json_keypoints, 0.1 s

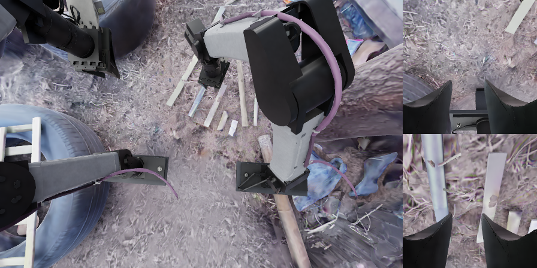R 328 -14 71, 18 -12 -98, -33 -94 5, 36. L 270 280 251, 28 0 -96, -1 -100 0, 41. Camera 45 -15 639, 16 5 -99, 6 -100 -4
{"right": {"points": [305.4, 0.1, 188.1, 336.9, 12.5, 69.6, 318.3, -40.3, 72.4]}, "left": {"points": [236.1, 280.6, 366.6, 269.4, 249.7, 251.4, 269.9, 310.6, 251.4]}}

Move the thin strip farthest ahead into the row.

{"right": {"points": [304.0, -43.5, 205.0, 331.7, -23.0, 86.6, 318.0, -78.4, 87.5]}, "left": {"points": [236.5, 280.7, 366.8, 269.5, 249.7, 251.5, 270.1, 310.7, 251.5]}}
